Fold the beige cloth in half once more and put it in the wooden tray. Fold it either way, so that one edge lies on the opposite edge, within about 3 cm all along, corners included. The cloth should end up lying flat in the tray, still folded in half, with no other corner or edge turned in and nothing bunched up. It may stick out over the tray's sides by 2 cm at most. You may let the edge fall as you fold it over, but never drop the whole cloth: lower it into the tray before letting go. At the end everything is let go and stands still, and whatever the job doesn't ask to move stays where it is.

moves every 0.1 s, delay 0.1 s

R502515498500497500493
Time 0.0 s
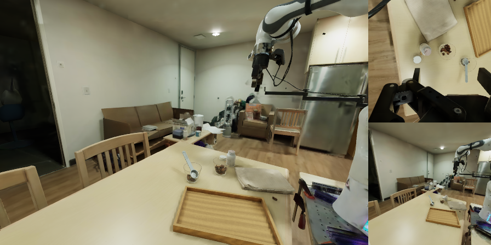C513 R591502441486598484442479421088e665439351

R503530496501495499493
R505542495502492499495
R505535496502493499500
R506536496503492500494
R507537496503492500494
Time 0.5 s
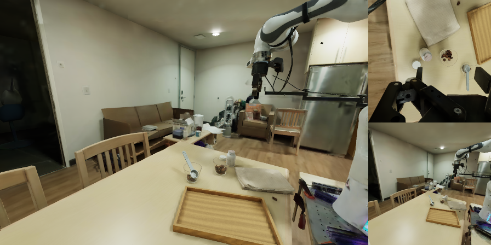C513 R592514439488598482446479418079e665439351

R508542495504491500500
R507532495503492500500
R507534495503492501494
R508536495504491501494
R508542494504490501495
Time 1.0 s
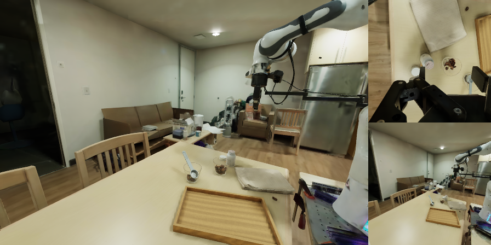C513 R593528437491598483453481414068e665439351

R507532495503492501500
R507533495503492500494
R506535496503491500494
R506542495504490500500
R505534497503492500500
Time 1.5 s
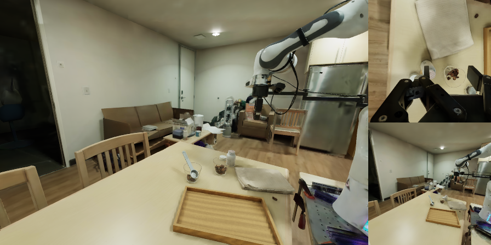C513 R596542435493598484461483410062e665439351

R504536496503492500494
R504538497503491500494
R505544496503490500495
R504534498502492500500
R504536498502491500494
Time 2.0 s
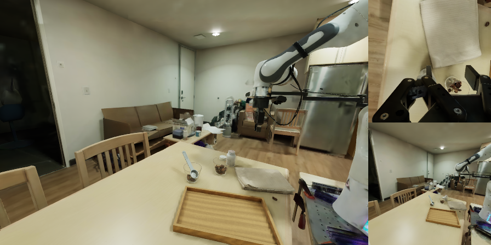C513 R598556432496599485469484406056e663439354

R504538498503490500494
R505544497503489499494
R504534498503492499500
R503536498502492499494
R503538500502492500494
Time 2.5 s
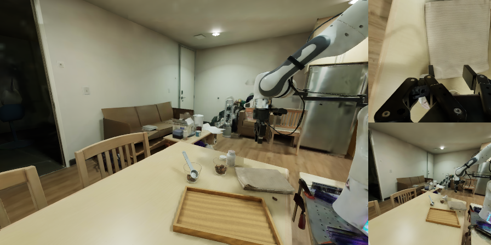C513 R599570431498599486477486404048e657439358

R503545499502491500500
R502549499502493500500
R500551499501496501500
R499547500
R500535502
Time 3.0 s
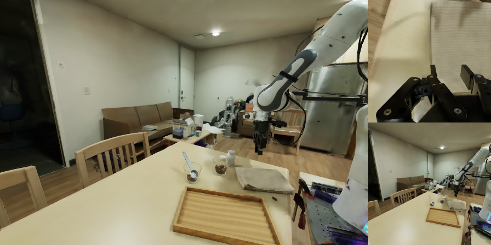C513 R600586429499599487483487402043e647440365

R500529504
R499524504
R498522504
R497519504
R497517505
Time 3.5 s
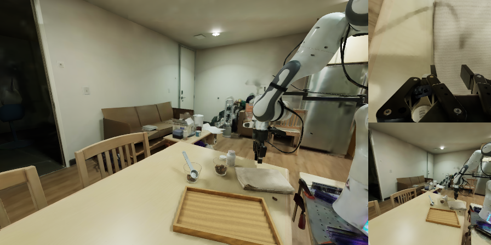C513 R601596429499599487483487402043e637442371

R496514505
R495512505
R494511505
R494511506
R495510506
